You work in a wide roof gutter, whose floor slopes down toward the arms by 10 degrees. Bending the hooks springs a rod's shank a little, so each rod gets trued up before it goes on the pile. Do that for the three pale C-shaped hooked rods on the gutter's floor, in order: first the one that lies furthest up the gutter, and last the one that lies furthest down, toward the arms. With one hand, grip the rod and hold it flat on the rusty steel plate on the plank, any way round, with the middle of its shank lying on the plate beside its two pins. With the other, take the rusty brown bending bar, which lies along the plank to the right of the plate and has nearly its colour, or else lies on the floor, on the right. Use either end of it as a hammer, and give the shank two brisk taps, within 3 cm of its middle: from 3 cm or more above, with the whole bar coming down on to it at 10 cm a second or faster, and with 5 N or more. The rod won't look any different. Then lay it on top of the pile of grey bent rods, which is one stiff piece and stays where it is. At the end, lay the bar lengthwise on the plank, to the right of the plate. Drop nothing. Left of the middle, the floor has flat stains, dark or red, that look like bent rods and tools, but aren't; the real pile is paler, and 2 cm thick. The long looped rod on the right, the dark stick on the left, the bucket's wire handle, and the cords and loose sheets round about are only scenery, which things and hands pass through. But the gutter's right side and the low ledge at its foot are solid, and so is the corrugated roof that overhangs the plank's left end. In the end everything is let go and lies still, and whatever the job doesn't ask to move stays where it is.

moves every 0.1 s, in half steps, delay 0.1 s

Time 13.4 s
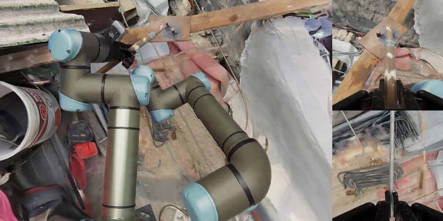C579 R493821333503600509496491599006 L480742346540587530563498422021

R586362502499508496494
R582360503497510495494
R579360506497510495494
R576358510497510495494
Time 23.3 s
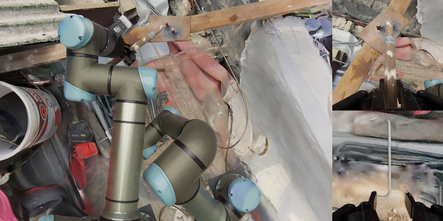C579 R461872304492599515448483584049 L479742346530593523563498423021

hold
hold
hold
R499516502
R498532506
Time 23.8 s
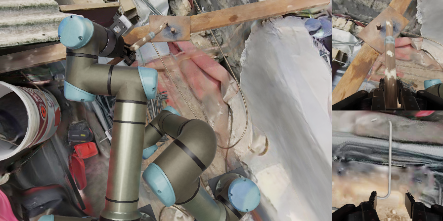C579 R461873304492599515448483584049 L479742346530593523563498423021

R495566511
R493584517
R494586515
R495572513
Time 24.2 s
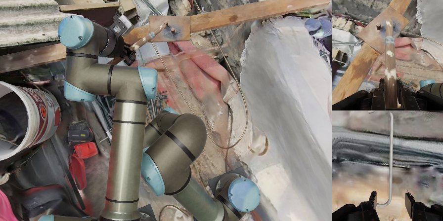C579 R460886307492599515448483584049 L479742346530593523563498423021

R496548509
R496534507
R497514503500502500460
R498506501500502500460
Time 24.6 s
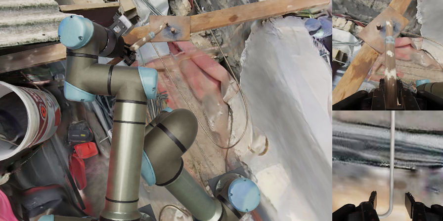C579 R460893308492599515448483584049 L479742346530593523563498423021

R498498501502502501460
R498498499500500500464
R498500499500500500478
R501500498500500500490
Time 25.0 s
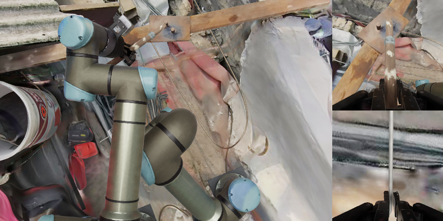C579 R460893308493599515449483584006 L479742346530593523563498423021

R499498502502500501494
R499500502500500500494
R500500500500500500494
hold
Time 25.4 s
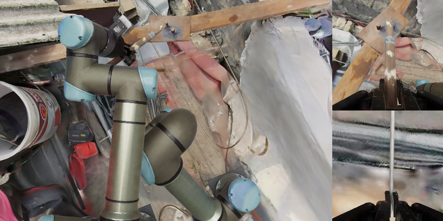C579 R459893308492599515449483584006 L479742346530593523563498423021

hold
hold
hold
R501486498
R501470496
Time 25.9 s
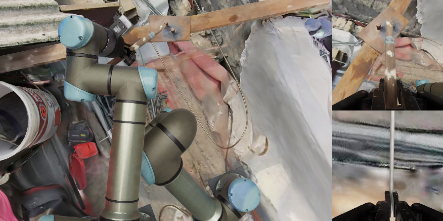C579 R460893308492598515449483584006 L479742346530593523563498423021

R510428494
R518398494498504499494
R538370506498510499494
R549366517496514499494
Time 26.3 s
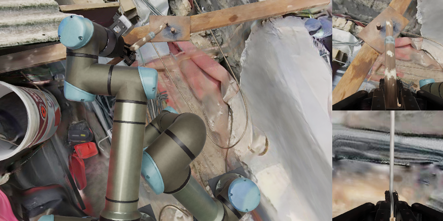C579 R463877307493599515450484585006 L479742346530593523563498423021

R563364529497518497494
R564364531497518497494
R568366534497520497494
R568366532497520497494
